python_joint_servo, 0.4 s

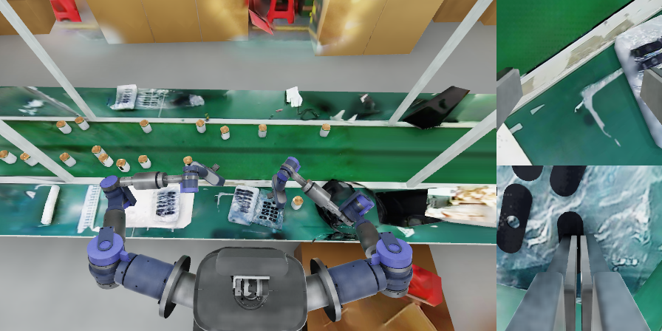R joints 144 -75 -134 -77 46 107 -45, 437 -141 26, 0 0 -100, 98 18 0, 2. L joints 26 57 -18 -112 -50 84 -54, 496 172 187, 35 -23 -91, -57 -82 0, 72. Camera -102 9 1404, 48 1 -88, 2 -100 1
right.servo_j([2.507, -1.312, -2.340, -1.341, 0.809, 1.876, -0.781])
right.gripper.move(0.002)
left.servo_j([0.462, 0.992, -0.321, -1.961, -0.878, 1.472, -0.946])
left.gripper.move(0.072)

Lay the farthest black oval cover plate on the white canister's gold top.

right.servo_j([2.505, -1.312, -2.340, -1.355, 0.810, 1.885, -0.773])
right.gripper.move(0.025)
left.servo_j([0.463, 0.985, -0.323, -1.961, -0.878, 1.465, -0.936])
